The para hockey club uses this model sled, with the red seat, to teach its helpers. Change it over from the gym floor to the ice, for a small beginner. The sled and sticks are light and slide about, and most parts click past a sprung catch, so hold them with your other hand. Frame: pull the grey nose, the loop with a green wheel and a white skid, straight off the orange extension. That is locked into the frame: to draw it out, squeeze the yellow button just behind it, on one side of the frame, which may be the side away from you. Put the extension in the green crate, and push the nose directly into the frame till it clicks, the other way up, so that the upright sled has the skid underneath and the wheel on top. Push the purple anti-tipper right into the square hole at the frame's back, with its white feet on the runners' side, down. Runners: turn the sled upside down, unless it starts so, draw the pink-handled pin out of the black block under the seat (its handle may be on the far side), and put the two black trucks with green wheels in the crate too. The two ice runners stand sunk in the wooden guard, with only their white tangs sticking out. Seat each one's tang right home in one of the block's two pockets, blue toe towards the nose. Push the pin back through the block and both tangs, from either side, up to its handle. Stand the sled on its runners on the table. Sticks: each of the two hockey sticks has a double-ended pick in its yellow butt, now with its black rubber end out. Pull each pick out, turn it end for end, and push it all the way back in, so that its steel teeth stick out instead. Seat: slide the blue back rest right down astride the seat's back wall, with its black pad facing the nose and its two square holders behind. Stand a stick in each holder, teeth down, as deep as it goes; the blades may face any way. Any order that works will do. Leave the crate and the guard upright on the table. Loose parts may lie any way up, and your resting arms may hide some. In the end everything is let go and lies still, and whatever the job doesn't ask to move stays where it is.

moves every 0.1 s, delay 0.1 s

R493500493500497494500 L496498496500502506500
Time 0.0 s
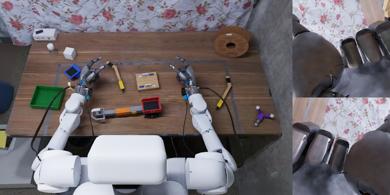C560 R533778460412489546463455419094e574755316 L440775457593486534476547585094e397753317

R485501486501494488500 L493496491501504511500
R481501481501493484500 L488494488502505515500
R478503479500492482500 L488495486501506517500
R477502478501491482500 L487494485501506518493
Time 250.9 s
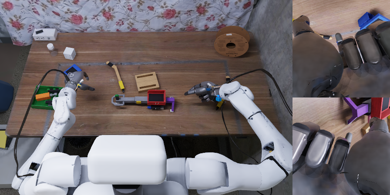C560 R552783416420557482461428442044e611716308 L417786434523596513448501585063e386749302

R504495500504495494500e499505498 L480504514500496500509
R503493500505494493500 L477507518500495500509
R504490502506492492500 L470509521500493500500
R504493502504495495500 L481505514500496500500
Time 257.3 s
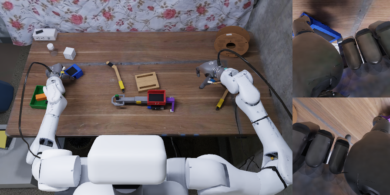C560 R563759420503600506504506400056e611719300 L383801460519597517426503567063e393748325

R485497502509496497507 L510476499498499494490
R481495505514494495507e495513490 L521479495495499488490
R484498502510495497500e496511492 L516480500498500492490
R483498502510495497500 L519482501497499490490
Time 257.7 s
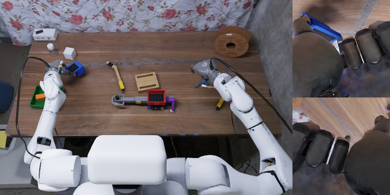C560 R557757421507598521511520403062e610723297 L388793459529595513427513567063e392746326

R480494506514494495500 L529487497493499485490
R474495504516492494506 L534483499494499483490
R474497504516492494506 L532482499494499483490
R484500501509495497500 L518488500497499490490
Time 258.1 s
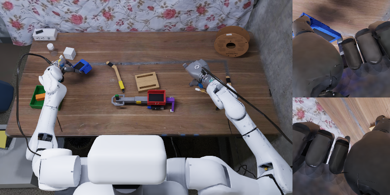C560 R549754425512589544523541411067e609725294 L401789457551586503432538563063e393745330

R484500501509495497505 L518488501497499490490
R480496505514494495500 L528488497494498485490
R474497504515493494505 L534485497493499482490
R474498504515492494500 L533484498493499482490
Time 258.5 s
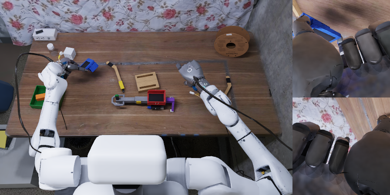C560 R542752427514579560533554422072e607728292 L412785455567574498441555559063e396744334

R474497505516492495505 L531484499493498483490
R476496506516493495500 L532485498493498483490
R476497506516493494505 L533485497493499483490
R476496506516492494500 L533486497493499482490e506496510
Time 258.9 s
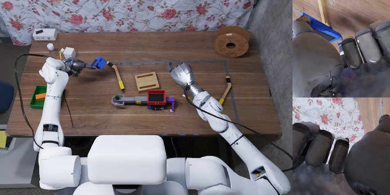C560 R532750429513560579546567442078e605732293 L425779453583555492456574551063e399743339

R486499503509495497500 L519491500496499490490
R486499504509496497500 L517493499496499491490
R481494507514494495500 L527489496494499485490
R476496506516493495506 L534487495492499482490
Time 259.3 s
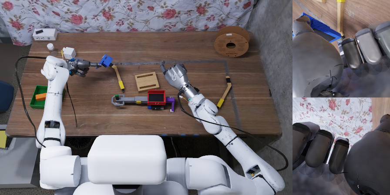C560 R525748431509544589555573459079e602736295 L436775452592537489471585544063e402742342

R476496507516493495506 L533487497492498483490
R476496507516492494506 L534486497493498483490
R477495508516492494500 L534486496493499482490e510500505
R487497505509496497500 L520492498496500489490e502499503
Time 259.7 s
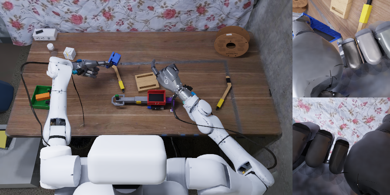C560 R515746434501521598565574484087e597742300 L450769450599510488495594534063e407742345

R486497505510496497500 L517495499495499491490
R480494506515494495500 L527491496493499486490
R480497518512495496505 L535487495492499482490
R485497529508496497505 L534487495492499482490
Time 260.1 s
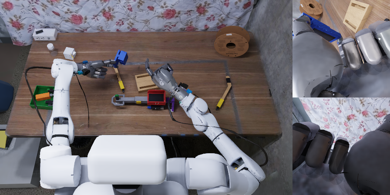C560 R509745437495505600569572499089e592746306 L460765449599492489511596526063e411743346

R493496521505498499500 L534487495492499482490
R498497508 L535487495492499482490
R498500500 L535488495492499482490
R498499499 L534489495492499481490
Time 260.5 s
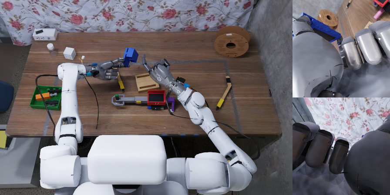C560 R507744443494501600570571503091e588748312 L474759447594466492535592517063e420744346

R498498499 L534489494492499481490e521506496
L533490494492499483490e521505495
L519498496494499491490
L517497497495499491490
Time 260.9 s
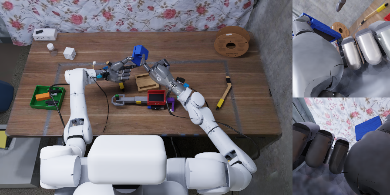C560 R507744443493501600570571504091e588748312 L485755445584446497554584509063e428746346

L518495497495499490490
L520495496495500490490
L515496497496500492490
L508498498498500496490
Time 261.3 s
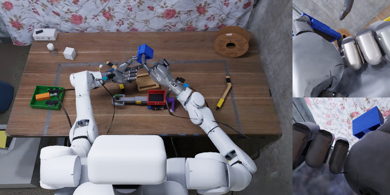C560 R507744442493501600570571504091e588748312 L492753444577436501564577505063e434746345

L507499498498500496490
L508499498498500496490
L509499497498500496490
L508499498498500496490
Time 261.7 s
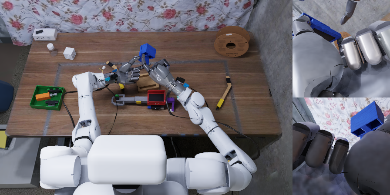C560 R507744442493501600570571504091e588748312 L494752444574433502567574504063e436746344

L508499498497500496490
L508498498498500496490e500502497
L507498498498500497490e497503497
L503506498
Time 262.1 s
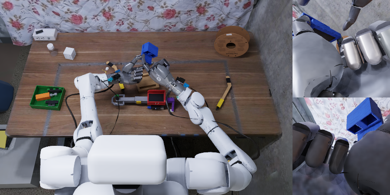C560 R507744442493501600570571504091e588748312 L497750444570429504571570503063e437747344

L501505498
L501502499
L501502499
hold
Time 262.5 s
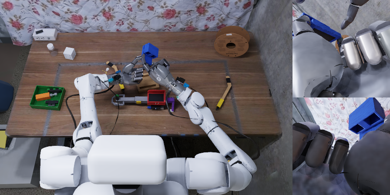C560 R507744442493501600570571504091e587748312 L497751443570429505571570502063e437747344

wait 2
R500501509
R499501515
R499501516
R499501509
